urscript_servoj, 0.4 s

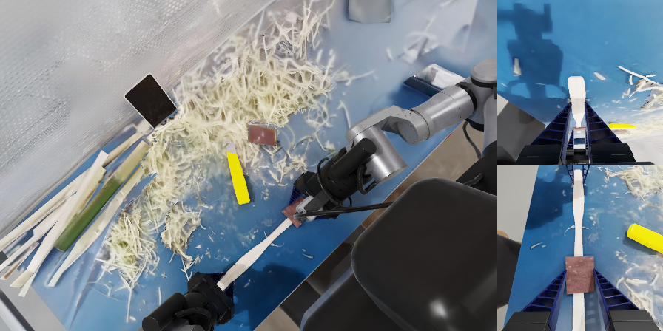R joints -29 -58 54 -138 -55 59 -106, 190 -26 14, 1 62 -78, 100 0 1, 51. L joints 11 67 -4 -134 78 73 -34, 192 219 12, 0 -38 -92, 100 0 0, 26. Camera 231 95 979, 13 -11 -98, -69 -72 -1
servoj([-0.5089, -1.0092, 0.9383, -2.4135, -0.9574, 1.0226, -1.8587]) # right
rq_move(128) # right
servoj([0.1981, 1.1688, -0.0701, -2.3406, 1.3626, 1.2713, -0.5965]) # left
rq_move(190) # left

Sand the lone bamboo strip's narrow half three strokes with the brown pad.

servoj([-0.4738, -1.1085, 0.9149, -2.4215, -1.0150, 0.9657, -1.9193]) # right
rq_move(228) # right
rq_move(255) # left
